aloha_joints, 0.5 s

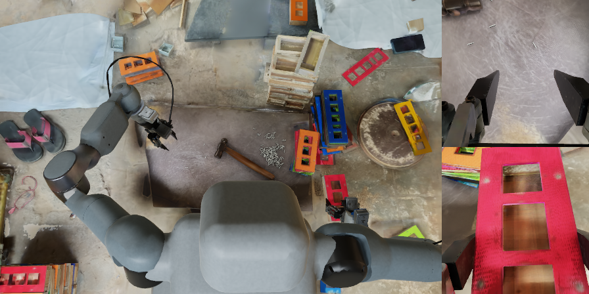R joints -91 8 -24 105 69 30 23, 218 -415 87, 66 4 -75, 6 -100 0, 83. L joints 7 -44 47 -63 -7 -24 77, 434 241 143, -27 -42 -87, -84 54 0, 55. Camera -6 44 1487, 30 0 -95, -1 -100 0
[0.130, -0.760, 0.815, -1.099, -0.123, -0.417, 1.347, 0.54, -1.586, 0.147, -0.420, 1.828, 1.207, 0.520, 0.397, 0.81]

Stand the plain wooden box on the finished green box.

[0.130, -0.760, 0.815, -1.099, -0.123, -0.417, 1.347, 0.55, -1.723, 0.138, -0.446, 1.741, 1.551, 0.803, 0.352, 0.41]
